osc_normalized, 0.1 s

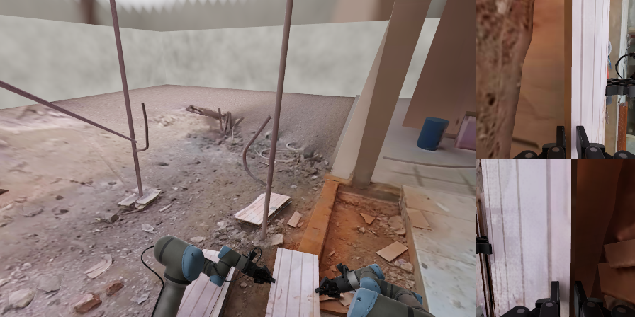R 594 -236 114, -9 76 -64, 8 -64 -77, 16. L 570 1 112, 10 -90 -42, 3 -42 91, 14. Camera -373 -163 1238, 86 33 -40, 36 -93 0

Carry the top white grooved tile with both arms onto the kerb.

[0.000, 0.001, -0.007, 0.000, 0.000, 0.000, 0.99, 0.000, 0.003, -0.008, 0.000, 0.000, 0.000, 1.00]
